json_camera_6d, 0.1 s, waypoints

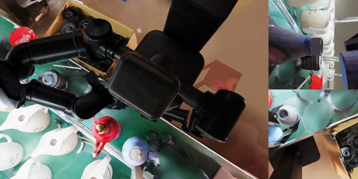R -126 25 837, 3 -2 100, 80 -59 -4, 31. L -172 72 974, -98 -7 20, 12 -96 26, 58. Camera 1076, 0 -27 -96
{"right": {"position": [-0.126, 0.025, 0.837], "rotation": [-0.594, -0.804, -0.003, 0.804, -0.594, -0.036], "gripper": 0.031}, "left": {"position": [-0.172, 0.072, 0.974], "rotation": [-0.172, -0.281, -0.944, 0.122, -0.957, 0.263], "gripper": 0.058}}

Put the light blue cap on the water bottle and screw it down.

{"right": {"position": [-0.137, 0.044, 0.827], "rotation": [-0.900, -0.432, -0.061, 0.408, -0.883, 0.232], "gripper": 0.000}, "left": {"position": [-0.172, 0.072, 0.973], "rotation": [-0.173, -0.283, -0.943, 0.119, -0.957, 0.265], "gripper": 0.017}}
